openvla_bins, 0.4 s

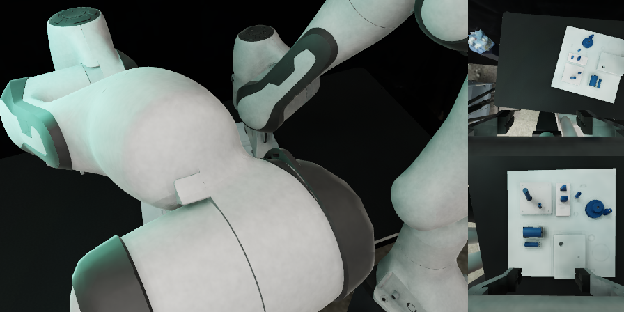R 43 -37 1132, 0 69 72, -21 -70 68, 68. L -221 5 869, -2 69 73, 89 -32 33, 78. Camera 961, 0 -69 -72

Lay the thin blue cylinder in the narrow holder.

128 128 128 128 128 128 223 128 128 128 128 128 128 255
